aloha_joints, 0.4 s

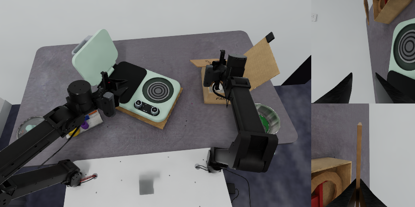R joints -12 72 56 -15 -17 -93, 395 -342 221, 85 10 -51, 52 -6 85, 4. L joints -41 59 52 -6 8 82, 269 41 300, 61 -75 -26, -32 6 -95, 30. Camera -146 -44 865, 50 -3 -87, -9 -100 -1
[-0.717, 1.037, 0.900, -0.100, 0.138, 1.430, 0.34, -0.215, 1.260, 0.982, -0.265, -0.293, -1.625, 0.04]

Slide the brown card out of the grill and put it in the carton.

[-0.717, 1.037, 0.900, -0.100, 0.138, 1.430, 0.34, -0.326, 1.411, 1.090, -0.283, -0.249, -1.696, 0.00]
